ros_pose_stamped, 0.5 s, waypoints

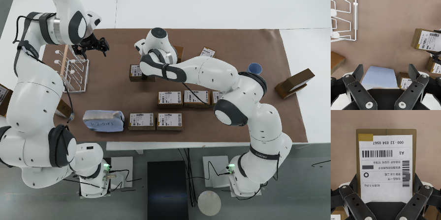R 507 148 101, 1 31 -95, 100 -1 0, 85. L 461 344 318, -1 0 -100, 16 -99 0, 88. Camera -140 10 1135, 37 1 -93, -1 -100 -1
right_pose: {position: {x: 0.5065, y: 0.1478, z: 0.1005}, orientation: {x: -0.702, y: -0.694, z: -0.113, w: 0.111}}
right_gripper: {position: 0.0851}
left_pose: {position: {x: 0.4612, y: 0.3440, z: 0.3176}, orientation: {x: 0.997, y: 0.080, z: -0.004, w: 0.000}}
left_gripper: {position: 0.0878}

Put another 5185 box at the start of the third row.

right_pose: {position: {x: 0.5079, y: 0.1486, z: 0.0725}, orientation: {x: -0.702, y: -0.694, z: -0.114, w: 0.111}}
right_gripper: {position: 0.0447}
left_pose: {position: {x: 0.4608, y: 0.3440, z: 0.3186}, orientation: {x: 0.997, y: 0.081, z: -0.001, w: 0.001}}
left_gripper: {position: 0.0884}
